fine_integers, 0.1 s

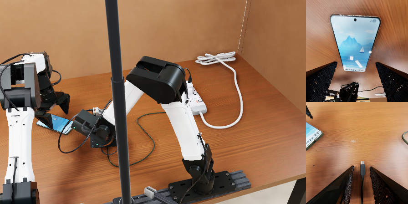R 308 -11 14, 70 -13 -71, -17 -99 1, 34. L 445 152 33, -14 -18 -97, 78 -62 0, 88. Camera -551 63 820, 76 -22 -61, -28 -96 0
30769,-1056,1369,28261,-2385,11722,3360,44529,15214,3298,27265,13107,-3194,8820

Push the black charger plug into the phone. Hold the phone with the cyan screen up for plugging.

30624,-1219,1198,28281,-2317,11573,3338,43669,15040,2141,27495,12925,-3404,8820
